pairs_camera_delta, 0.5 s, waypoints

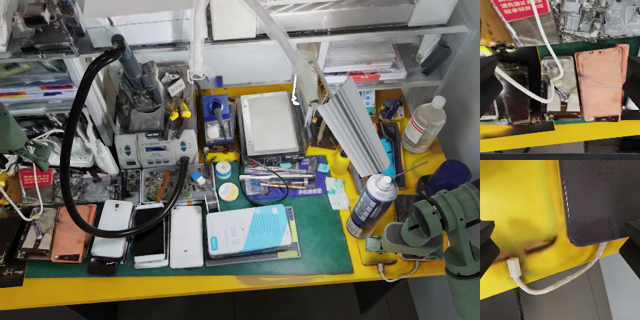R 358 205 934, 22 35 91, 96 6 -26, 75. L -457 14 889, 0 51 86, 100 6 -4, 75. Camera 941, 0 -52 -85

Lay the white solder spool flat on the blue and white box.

R: position x=-164 y=+50 z=-25 rotation rx=+2.0 ry=+0.0 rz=+26.1 grip=-1 | L: rotation rx=+0.0 ry=+0.0 rz=+0.0
